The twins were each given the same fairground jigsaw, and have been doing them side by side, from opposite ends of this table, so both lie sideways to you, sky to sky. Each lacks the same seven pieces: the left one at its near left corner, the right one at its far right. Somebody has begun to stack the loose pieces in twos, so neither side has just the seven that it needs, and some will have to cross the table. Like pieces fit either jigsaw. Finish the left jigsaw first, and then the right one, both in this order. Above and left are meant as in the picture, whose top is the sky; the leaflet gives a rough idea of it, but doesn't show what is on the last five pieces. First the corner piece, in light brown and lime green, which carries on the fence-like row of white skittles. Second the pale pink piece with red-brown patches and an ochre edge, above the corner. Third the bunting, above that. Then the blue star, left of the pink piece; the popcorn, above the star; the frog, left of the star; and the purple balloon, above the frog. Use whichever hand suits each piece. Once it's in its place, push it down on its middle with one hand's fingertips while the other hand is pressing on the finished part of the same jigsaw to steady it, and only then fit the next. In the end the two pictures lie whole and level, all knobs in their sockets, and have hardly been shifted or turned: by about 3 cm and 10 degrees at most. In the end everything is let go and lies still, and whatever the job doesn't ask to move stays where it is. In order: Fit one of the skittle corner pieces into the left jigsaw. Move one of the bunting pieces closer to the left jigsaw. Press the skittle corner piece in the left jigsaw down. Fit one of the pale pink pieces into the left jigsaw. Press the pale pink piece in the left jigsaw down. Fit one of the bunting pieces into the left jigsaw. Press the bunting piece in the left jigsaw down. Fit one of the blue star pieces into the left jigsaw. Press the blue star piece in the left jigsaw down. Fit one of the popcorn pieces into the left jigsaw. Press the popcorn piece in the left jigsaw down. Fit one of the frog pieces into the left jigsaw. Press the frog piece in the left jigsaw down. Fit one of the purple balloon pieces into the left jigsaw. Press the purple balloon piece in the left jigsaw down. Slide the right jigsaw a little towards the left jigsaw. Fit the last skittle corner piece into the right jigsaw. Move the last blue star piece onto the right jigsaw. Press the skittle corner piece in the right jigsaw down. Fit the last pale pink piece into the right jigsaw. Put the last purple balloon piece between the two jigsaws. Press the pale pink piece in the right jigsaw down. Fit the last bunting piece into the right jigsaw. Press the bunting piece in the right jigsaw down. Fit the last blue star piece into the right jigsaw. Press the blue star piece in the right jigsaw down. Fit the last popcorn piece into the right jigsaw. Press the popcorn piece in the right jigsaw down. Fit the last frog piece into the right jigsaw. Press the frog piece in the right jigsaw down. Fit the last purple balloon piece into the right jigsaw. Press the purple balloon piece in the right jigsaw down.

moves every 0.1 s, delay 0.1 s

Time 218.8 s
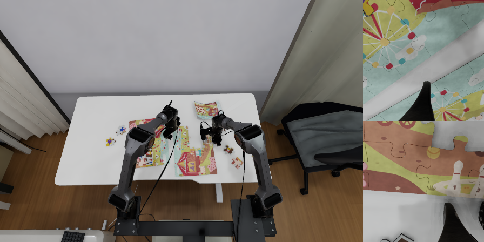C560 R545787379501600497486503599044 L478777387497600498555503583066

R527482515504500501530 L464498507502518499500
R523483514504500501515 L472498506501516499500
R525484515504500501500 L469499507501517499500
R528485515504500501500 L464499508501517499500
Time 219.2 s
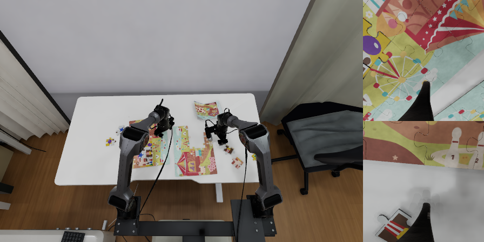C560 R551785380501600497484503599073 L469777388497600499567503574067

R524486513504500500500 L472498505502515499500
R526486514504501500500 L469498506502516499500
R528486514504500500500 L465498507502517499500
R524486513504500500500 L472499506501515499500
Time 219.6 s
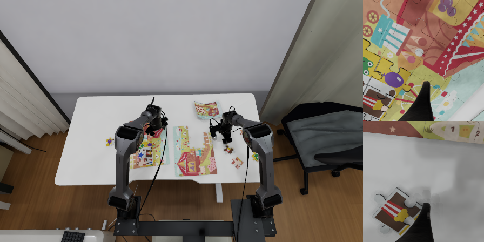C560 R558784382501600497483503599073 L458778390497600499581503558067

R528487514504500500500 L469499506501516499500
R530487514504500500500 L465499506501517499500
R526488513503500500500 L472499505501515499500
R528488513503500500500 L470499505502516498500
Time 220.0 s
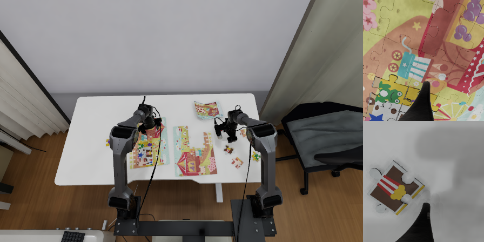C560 R564783383501600497482503598073 L448778391496600499590504544067

R529488514504500500500 L465500506502517498500
R525488514505501500500 L473500505502515498500
R527488515505501500500 L469500506501516499500
R530489516505500500500 L465501507501517499500
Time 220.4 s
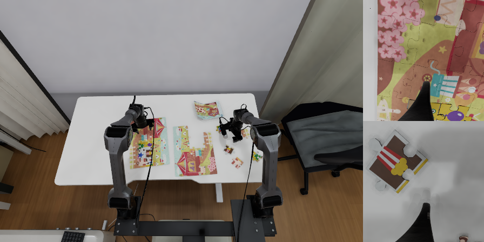C560 R571783384501600496481504598073 L437779392497600499596503528067

R526489515505500500500 L473500507501514499500
R528489516505500500500 L470502507501516499500
R530490517504500500500 L465504506501517499500
R526491515504501500500 L473504504500515499500
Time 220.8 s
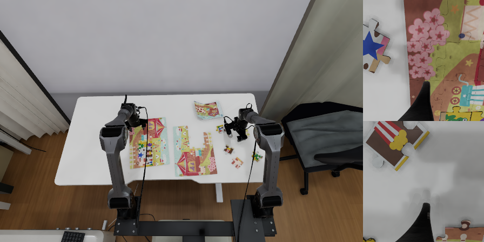C560 R578783386500600497480503598073 L426779394497600502600503507067

R528495514504500500500 L470504504500516499500
R531498512503500499500 L466505505500517499500
R526497512504500499500 L475504504500514499500
R528497513504500499500 L472505504500516499500
